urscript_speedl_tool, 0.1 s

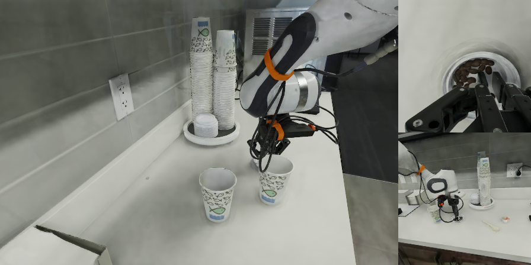R 200 458 633, 0 100 1, -99 0 -11, 11. Camera 475, -2 47 88, 100 4 0

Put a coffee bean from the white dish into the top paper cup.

speedl(in_tool([0.000, 0.000, 0.000, 0.00, 0.00, 0.00]), a=5)
rq_move(222)
